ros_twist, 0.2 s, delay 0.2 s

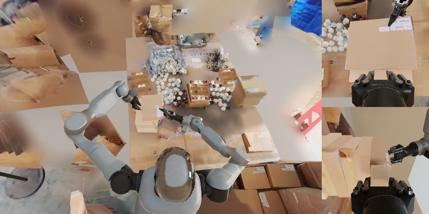R 544 83 252, 35 94 0, 0 0 100, 45. L 557 236 265, 14 -33 -94, -99 -14 -10, 35. Camera -108 40 1422, 51 3 -86, 7 -100 0

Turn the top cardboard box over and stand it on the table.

right_twist: {linear: {x: -0.005, y: 0.000, z: 0.044}, angular: {x: 0.00, y: 0.00, z: 0.00}}
right_gripper: {position: 0.000}
left_twist: {linear: {x: -0.006, y: 0.035, z: 0.033}, angular: {x: 0.00, y: 0.00, z: 0.00}}
left_gripper: {position: 0.034}
